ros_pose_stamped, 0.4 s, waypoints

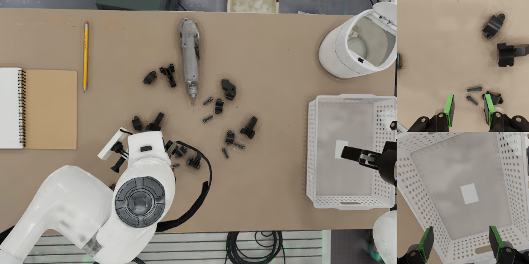R 461 -429 127, 0 0 -100, -30 -95 0, 83. L 445 51 59, 1 0 -100, 82 -57 1, 45. Camera 557 -4 803, -5 -6 -100, 0 -100 6
right_pose: {position: {x: 0.4615, y: -0.4286, z: 0.1274}, orientation: {x: -0.988, y: 0.153, z: 0.000, w: 0.002}}
right_gripper: {position: 0.0828}
left_pose: {position: {x: 0.4446, y: 0.0510, z: 0.0590}, orientation: {x: 0.887, y: 0.461, z: 0.002, w: 0.002}}
left_gripper: {position: 0.0453}

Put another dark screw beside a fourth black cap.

right_pose: {position: {x: 0.4612, y: -0.4282, z: 0.1265}, orientation: {x: -0.988, y: 0.157, z: 0.000, w: 0.001}}
right_gripper: {position: 0.0832}
left_pose: {position: {x: 0.4147, y: 0.1010, z: 0.0690}, orientation: {x: 0.993, y: 0.116, z: 0.001, w: 0.002}}
left_gripper: {position: 0.0441}
